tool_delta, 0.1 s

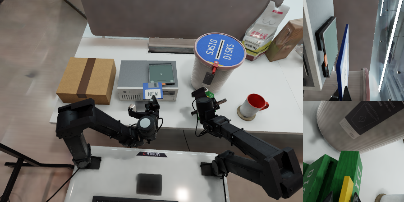R 283 738 477, 30 47 83, 79 -61 6, 17. L 13 670 445, 9 3 100, -1 -100 3, 3. Camera 864, 1 84 54, 100 -1 0

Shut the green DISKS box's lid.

R502486502490491463499 L500500500500500500497
